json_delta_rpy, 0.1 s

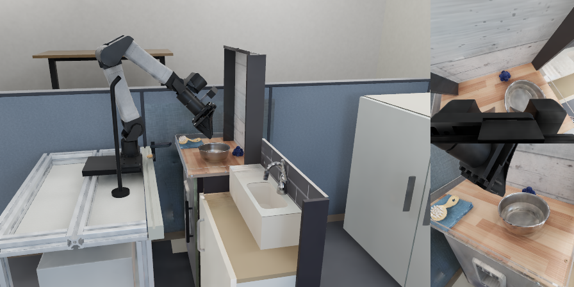R 303 37 76, 68 -22 -70, -30 -95 1, 34. Camera 60 -1279 486, 19 93 -32, 98 -20 0

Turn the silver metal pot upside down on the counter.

{"arm": {"position": {"x": 1.2, "y": -1.2, "z": -0.8}, "rotation": {"roll": -0.1, "pitch": -0.3, "yaw": -0.3}, "grip": 0.47}}
